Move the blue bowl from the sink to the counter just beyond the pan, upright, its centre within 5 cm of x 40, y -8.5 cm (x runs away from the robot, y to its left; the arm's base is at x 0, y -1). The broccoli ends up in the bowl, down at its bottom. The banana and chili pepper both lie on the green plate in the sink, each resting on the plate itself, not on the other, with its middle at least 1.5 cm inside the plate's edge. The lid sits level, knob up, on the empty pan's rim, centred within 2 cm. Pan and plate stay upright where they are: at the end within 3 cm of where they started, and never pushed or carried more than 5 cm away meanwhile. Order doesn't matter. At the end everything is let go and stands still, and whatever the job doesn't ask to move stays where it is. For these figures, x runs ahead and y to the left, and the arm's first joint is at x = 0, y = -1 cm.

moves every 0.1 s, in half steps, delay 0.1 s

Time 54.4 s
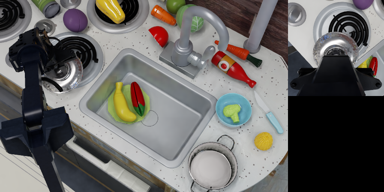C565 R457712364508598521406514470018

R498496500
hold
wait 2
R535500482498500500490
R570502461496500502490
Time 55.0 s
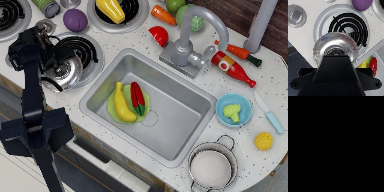C565 R457711364507597521406514469018

R598500437494500502490
R624500430492506503490
R625494425492508503490
R621492426492508503490
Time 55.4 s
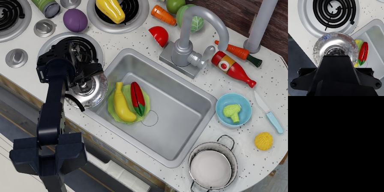C565 R476709350505599515407510465018

R621494424490506503490
R621494424490506503490
R621496422488508503490
R619496420488510505490
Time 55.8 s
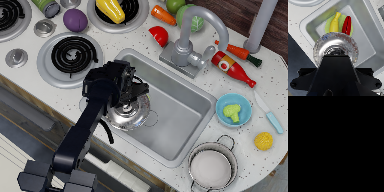C565 R499707337503599510407507463018

R621498420488510505490
R623500420488510503490
R623500422490508503490
R623502422490508503490
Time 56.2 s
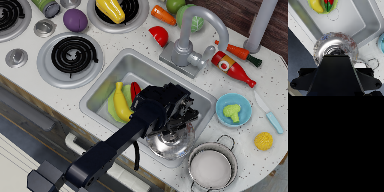C565 R521706323501600503407502464018

R600522433492508503490
R577538447494508502490
R538542467494504502490
R511538481
